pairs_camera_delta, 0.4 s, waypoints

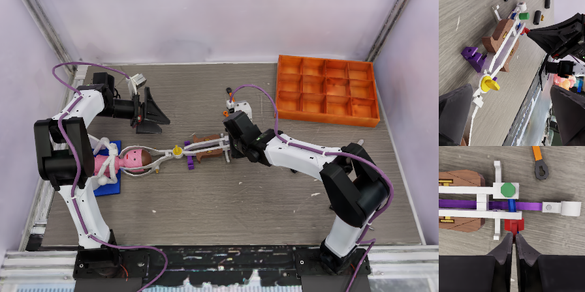R 54 4 1022, -18 -17 97, 97 -18 15, 5. L -175 -67 998, 91 6 41, 41 -25 -87, 89. Camera 962, -2 -49 -87

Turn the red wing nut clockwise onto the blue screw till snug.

R: position x=+2 y=-1 z=+2 rotation rx=-4.0 ry=-17.1 rz=+8.6 grip=-5 | L: position x=+0 y=+0 z=+0 rotation rx=-0.1 ry=-0.1 rz=+0.0 grip=+1
